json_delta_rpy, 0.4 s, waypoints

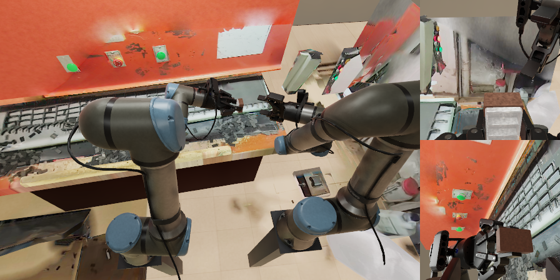R 455 -210 261, 56 80 -22, 0 -27 -96, 87. L 497 -134 217, 0 -94 -35, -100 -1 0, 36. Camera -178 41 967, 56 -4 -83, -8 -100 -1

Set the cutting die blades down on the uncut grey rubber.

{"right": {"position": {"x": 18.0, "y": 35.8, "z": -41.3}, "rotation": {"roll": 15.3, "pitch": 0.0, "yaw": -1.2}}, "left": {"position": {"x": -0.5, "y": -0.6, "z": -0.3}, "rotation": {"roll": 0.0, "pitch": 0.1, "yaw": -0.1}, "grip": 0.00}}
